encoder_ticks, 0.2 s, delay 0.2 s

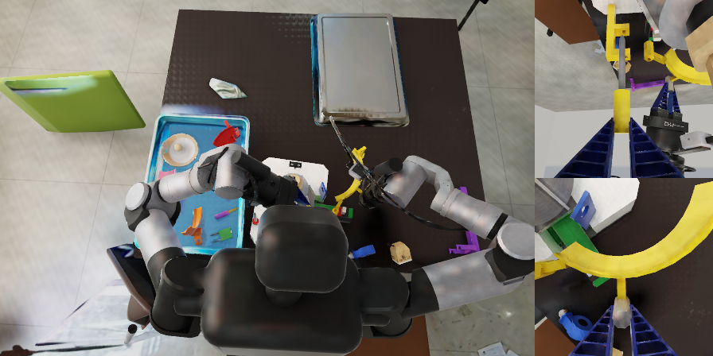R joints -78 -95 75 -127 -88 60 -87, 338 -266 216, 23 17 -96, 78 -62 8, 18. L joints -60 43 -30 -127 91 79 -76, 247 -68 334, -9 -67 -74, 99 -16 2, 17. Camera -47 22 1341, 35 2 -94, 4 -100 -1
1158,967,2907,601,1048,2728,1054,18,1371,2534,1705,599,3082,2946,1178,17

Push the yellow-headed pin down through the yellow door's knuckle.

1151,984,2902,618,1020,2742,1016,0,1354,2484,1669,615,3025,2915,1133,0
